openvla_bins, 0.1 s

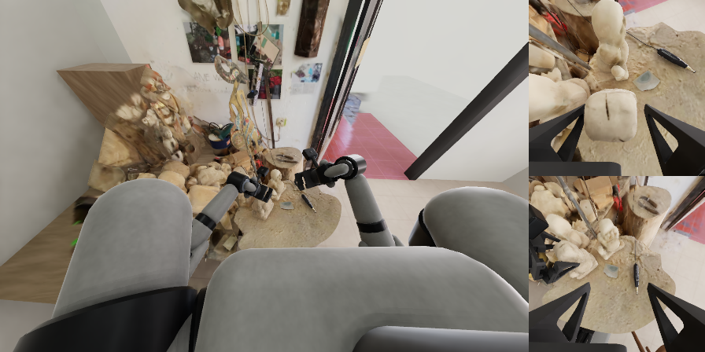R 175 17 627, -21 17 96, 94 -25 25, 89. L -10 82 735, 36 26 90, 84 32 -43, 89. Base. Camera 709, 0 -70 -72

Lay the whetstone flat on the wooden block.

128 128 128 128 128 128 253 127 128 123 125 129 127 255 128 128 128
